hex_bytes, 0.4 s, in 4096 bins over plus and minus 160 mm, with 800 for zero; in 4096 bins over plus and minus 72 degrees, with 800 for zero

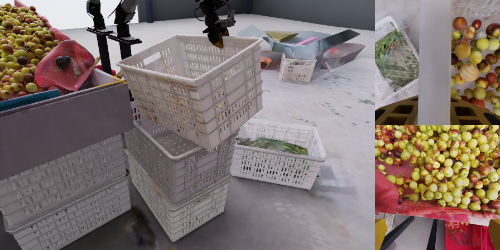R -736 -23 1350, -33 88 -34, -71 1 70, 94. L 158 248 1065, 43 83 -36, -73 8 -68, 14. Camera 405, 1 53 85, 100 -2 0

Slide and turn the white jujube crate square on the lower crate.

80080080080080080000082476B8B27DD7D57F9FFF
